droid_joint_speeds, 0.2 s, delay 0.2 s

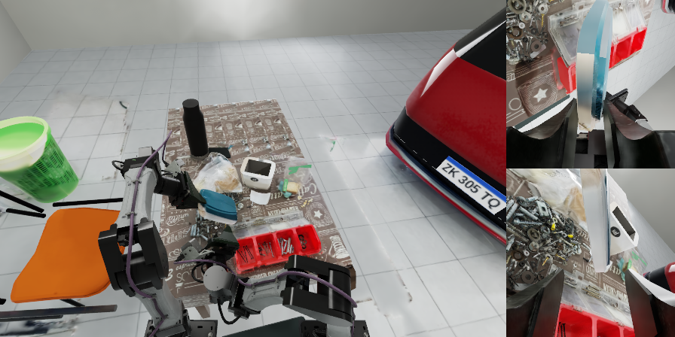R joints 77 109 47 61 63 -45, 252 124 161, 97 23 -1, 17 -67 72, 59. L joints 15 101 92 -71 44 -6, 340 197 208, 29 -64 -71, 18 -69 70, 23. Camera -92 46 867, 66 -3 -75, 0 -100 3

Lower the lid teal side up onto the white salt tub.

[-0.03, 0.01, 0.05, -0.06, -0.03, -0.02, 0.33, -0.01, 0.00, 0.01, 0.00, 0.00, -0.01, 1.00]
